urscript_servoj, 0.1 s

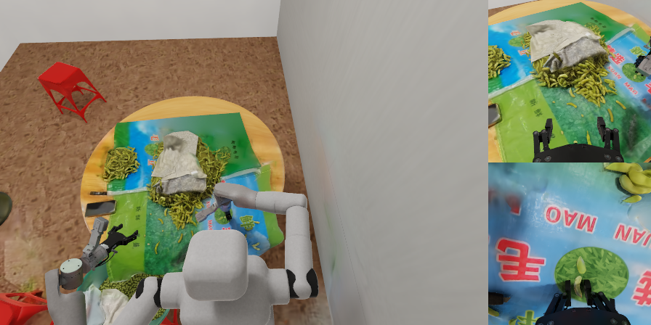R joints 76 9 -102 -80 8 48 64, 380 10 15, 0 0 -100, 93 37 0, 20. L joints 82 35 -84 -127 -58 30 -50, 258 418 243, 73 -35 -59, -41 -91 2, 70. Camera -83 -47 1302, 52 -3 -85, -6 -100 0
servoj([1.3348, 0.1598, -1.7723, -1.3922, 0.1429, 0.8402, 1.1238]) # right
rq_move(181) # right
servoj([1.4233, 0.6106, -1.4612, -2.2159, -1.0136, 0.5227, -0.8684]) # left
rq_move(0) # left

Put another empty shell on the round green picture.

rq_move(179) # right
